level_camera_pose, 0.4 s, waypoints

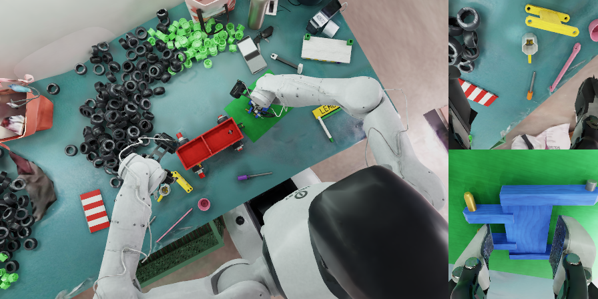R 146 1246 247, -1 100 0, 54 1 84, 58. L -219 1009 -32, 0 100 0, 85 0 -53, 102. Camera 1265, 0 100 4, 100 0 0
R536811312499600500554501584058 L445752242500600500585500447102

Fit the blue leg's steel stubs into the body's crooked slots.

R536812312498600500553501585000 L445752242500600500585500447103
